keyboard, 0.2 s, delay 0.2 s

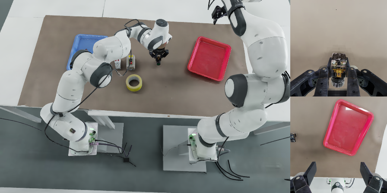R 435 756 713, 1 100 -3, 100 -1 -2, 88. L 114 1109 713, 2 100 -4, 100 -2 3, 29. Camera 1142, 1 94 35, 100 -2 0

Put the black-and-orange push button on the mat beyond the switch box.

R> x1 L> x28
